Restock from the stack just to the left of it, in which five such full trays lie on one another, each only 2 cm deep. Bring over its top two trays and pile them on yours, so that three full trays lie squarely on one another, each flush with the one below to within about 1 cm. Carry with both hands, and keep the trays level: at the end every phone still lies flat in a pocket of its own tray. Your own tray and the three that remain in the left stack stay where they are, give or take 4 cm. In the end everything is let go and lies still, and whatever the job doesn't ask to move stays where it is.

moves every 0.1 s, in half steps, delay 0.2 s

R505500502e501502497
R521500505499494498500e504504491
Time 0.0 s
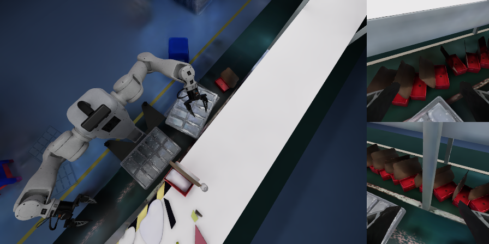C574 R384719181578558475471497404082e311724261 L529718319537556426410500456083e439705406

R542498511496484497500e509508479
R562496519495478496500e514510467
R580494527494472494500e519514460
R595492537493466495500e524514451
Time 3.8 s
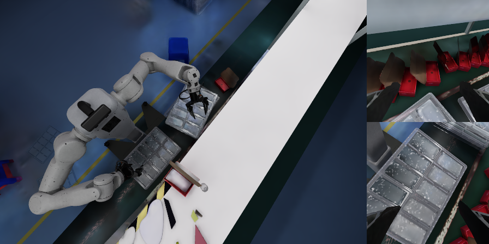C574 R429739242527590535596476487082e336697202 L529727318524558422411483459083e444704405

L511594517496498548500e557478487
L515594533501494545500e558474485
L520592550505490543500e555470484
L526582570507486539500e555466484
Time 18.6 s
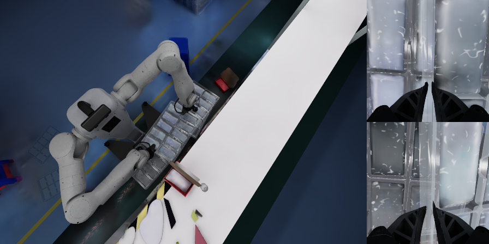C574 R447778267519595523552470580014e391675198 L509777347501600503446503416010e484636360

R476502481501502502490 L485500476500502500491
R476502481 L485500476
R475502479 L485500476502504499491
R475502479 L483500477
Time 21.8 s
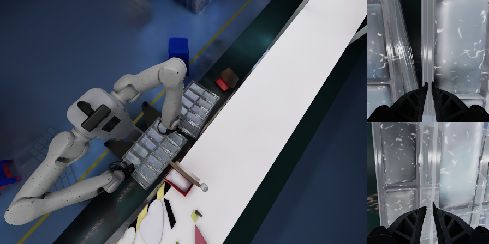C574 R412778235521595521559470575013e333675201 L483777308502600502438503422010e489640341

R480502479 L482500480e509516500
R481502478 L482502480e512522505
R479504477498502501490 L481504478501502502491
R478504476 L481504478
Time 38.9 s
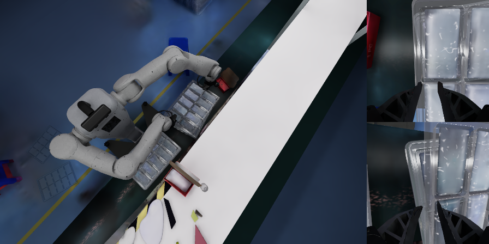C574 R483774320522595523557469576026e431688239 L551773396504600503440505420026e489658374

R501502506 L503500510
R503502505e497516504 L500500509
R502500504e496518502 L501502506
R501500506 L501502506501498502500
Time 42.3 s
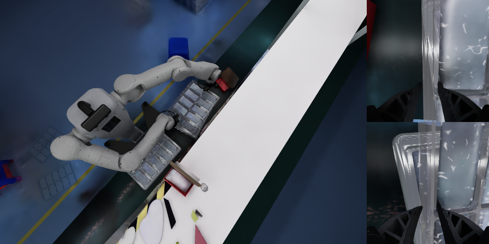C574 R486787325521595522557469576026e429703247 L553786401503600504440505420026e492674372

R501500497500500500487 L501500502499498498489
R501502497500500500487 L501500502500498500491
R501502497500500500487 L501500502500500500491
L501500502500500500491
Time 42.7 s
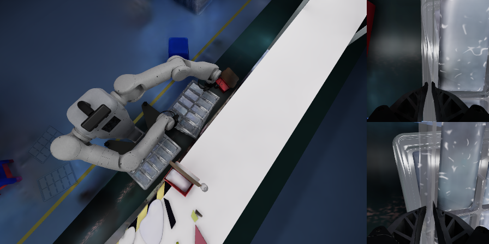C574 R486787325521595523557469577014e429703247 L553786400503600504440505420010e492675373

R501496497 L501496502
R501490497 L501490502
R502480499 L501480502
R501472502 L504472503
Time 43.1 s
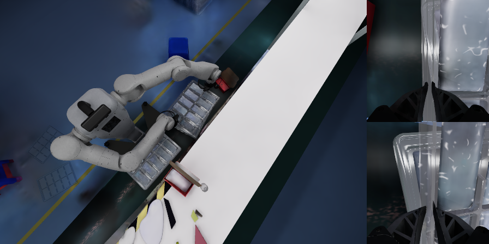C574 R486787324521595523557469577014e429703246 L553786400503600504441505420010e491674373

R503480501 L505480502
R503492501e496506497 L505490502
R499496503e495510498 L502496504
R497498504 L500498504
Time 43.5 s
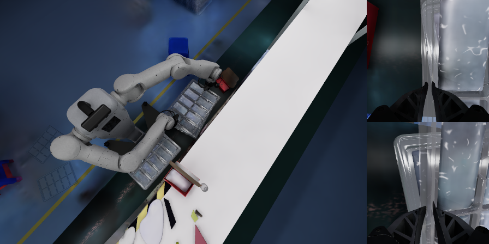C574 R486784324521595522557470577014e429702246 L553783400503600503440504420010e491671374

L502498504
L502498504
L502498504
L504498503
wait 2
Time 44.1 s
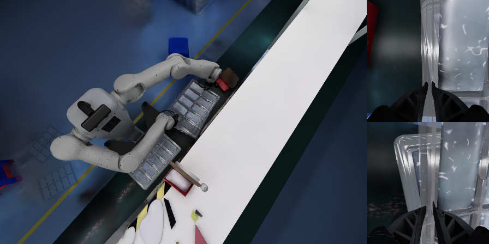C574 R486784324521595522557469577014e429703245 L553783400502600503441504420010e491671374

hold
R493500490 L495500491
R485500481 L488500482
R482500475 L482498475
R482500475 L482496475
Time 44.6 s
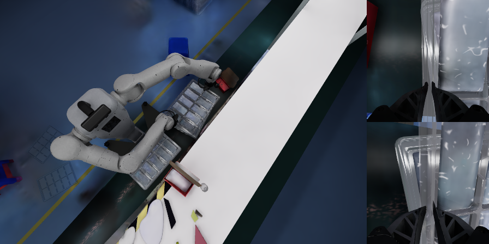C574 R485784324521595523557469576014e428703244 L552783399503600504441505420010e491670374

R482502475 L484498475
R481502474 L484498475
R480502475 L483498473
R483502477 L486496474
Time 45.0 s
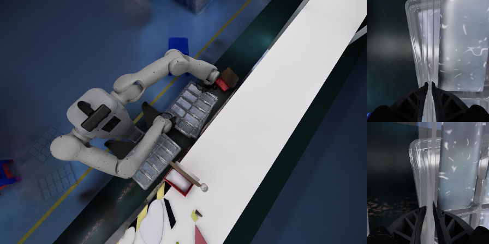C574 R481783319521595523557469576014e426703238 L549783395503600504441505420010e489665376

R483502477 L487496475
R480502476500502500490 L486498474
R480502476 L485498472500502500491
R480502476 L486496474
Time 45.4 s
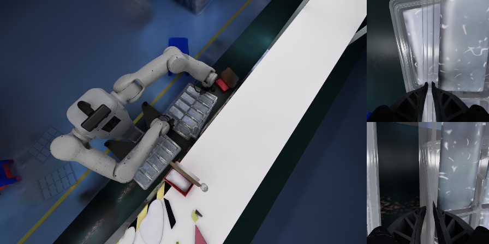C574 R477783315521595523557469576014e424703233 L545783390503600504441505420010e488661376

R482502475 L484496475
R481502474 L484498475
R481502474 L484498475
R483502477 L485498476
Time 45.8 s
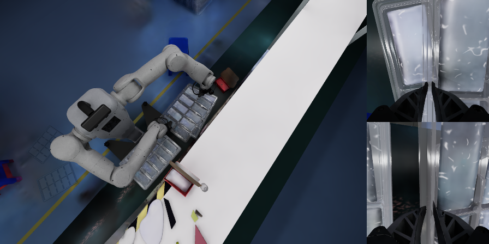C574 R474783310521595523558469576014e421703228 L541783385503600504440505420010e487658376

R481502478 L485496476
R481502478 L485496476
R480502476 L484498475500502500491
R480502476 L484498475
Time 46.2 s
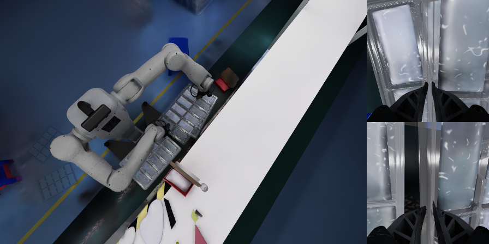C574 R470783306521595523558469576014e418702223 L538783381503600504440505420010e487655376

R480502476 L484498475
R480502476 L484498475
R480502476500502500490 L482498475
R481502478 L485496476
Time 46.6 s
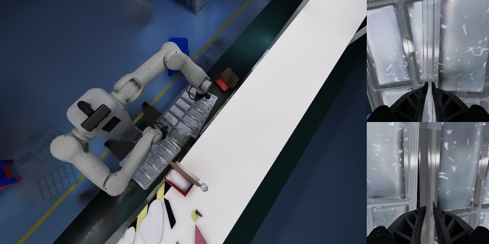C574 R466783301521595523558469576014e414701219 L534783376502600504440505420010e486653375

R481502478 L485496476
R482502475 L484498475499502498491
R480502476 L484498475
R480502476 L484498475
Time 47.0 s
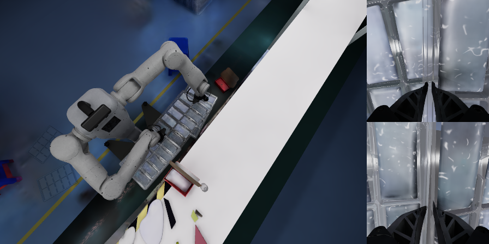C574 R462783297521595523558469575014e410700215 L531783372503600504440505420010e486650374

R480502476 L484498475
R480502475 L483498473
R481502474 L483498473
R483502477 L487498475
